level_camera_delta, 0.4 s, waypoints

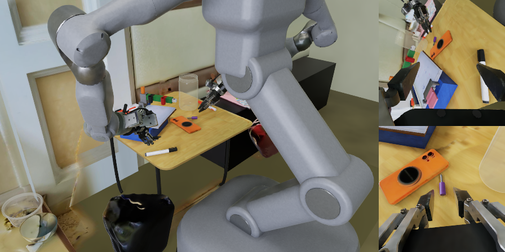R 54 660 1387, -70 71 -4, -7 -1 100, 34. L -124 572 1053, 48 43 77, 23 78 -58, 88. Camera 713, 0 48 88, 100 0 0

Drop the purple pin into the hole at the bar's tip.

R483539497499503501499 L500500500
